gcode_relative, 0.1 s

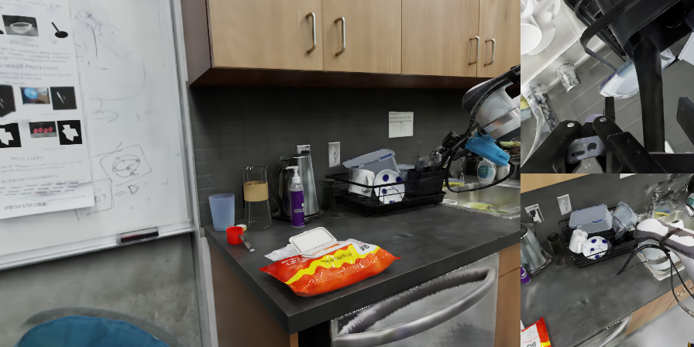R 620 -422 203, 85 -9 -53, 39 78 50, 56. Camera -105 669 333, 91 -38 -14, -39 -92 -6

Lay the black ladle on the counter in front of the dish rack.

G91 G1 X0.0 Y0.0 Z0.0 A0.0 B0.0 C0.0 S15.4
